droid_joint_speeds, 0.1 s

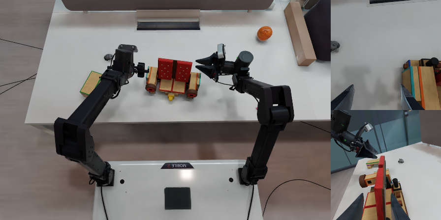R joints 5 121 71 51 -77 13, 460 -101 170, 16 99 0, 96 -15 -24, 37. L joints -16 96 75 -22 -6 -5, 463 194 151, 70 -8 -71, -12 -99 0, 62. Camera -42 57 907, 36 -1 -93, -1 -100 1

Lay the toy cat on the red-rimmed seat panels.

[0.00, 0.00, 0.00, 0.00, 0.00, 0.00, 0.58, 0.15, 0.08, 0.08, 0.00, 0.06, 0.09, 0.28]
